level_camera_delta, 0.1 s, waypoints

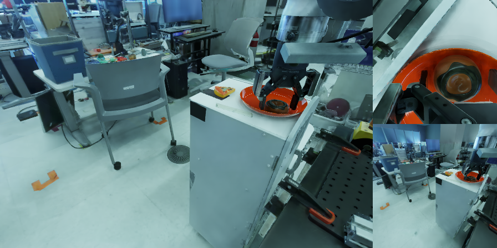R 242 247 428, 0 100 -2, -100 1 2, 80. Camera 264, 0 57 82, 100 1 0

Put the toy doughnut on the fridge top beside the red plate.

R503501502503500501460
